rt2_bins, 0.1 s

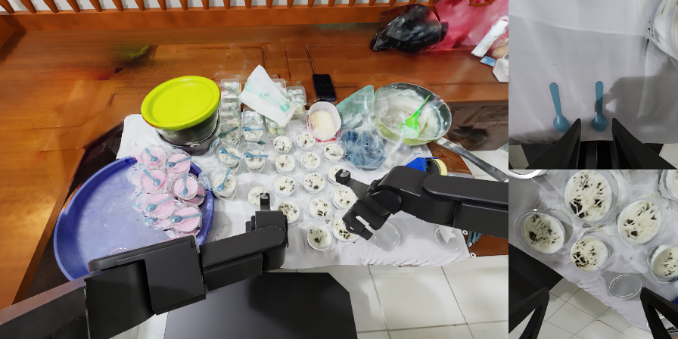R 402 -245 126, 1 0 -100, 71 -71 1, 94. L 357 -6 35, 1 1 -100, 3 -100 -1, 30. Base. Camera 217 25 675, 50 0 -87, 1 -100 0

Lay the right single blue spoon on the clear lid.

0 128 128 128 128 128 128 13 128 128 128 128 128 128 180 128 128 128
